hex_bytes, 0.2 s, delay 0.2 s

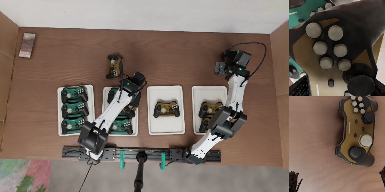R 473 1032 347, 17 89 43, 99 -17 -4, 91. L -68 1026 147, -6 100 -8, 97 4 -24, 63. Camera 1147, 1 99 17, 100 -1 0

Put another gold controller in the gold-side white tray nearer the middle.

84087883C7E782586101481296F80A7F07F69BFC3F
